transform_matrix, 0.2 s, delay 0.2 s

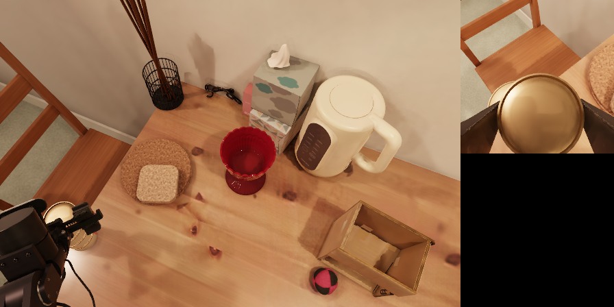R 337 366 183, 46 54 -70, 76 -65 0, 67. Camera 313 -6 784, 42 17 -89, 37 -93 -1
matrix: 0.455 0.762 0.461 0.337 0.538 -0.647 0.540 0.366 0.710 0.003 -0.704 0.183; gripper: 0.067

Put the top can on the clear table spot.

matrix: 0.569 0.602 0.560 0.363 0.429 -0.798 0.423 0.248 0.702 -0.001 -0.712 0.172; gripper: 0.053
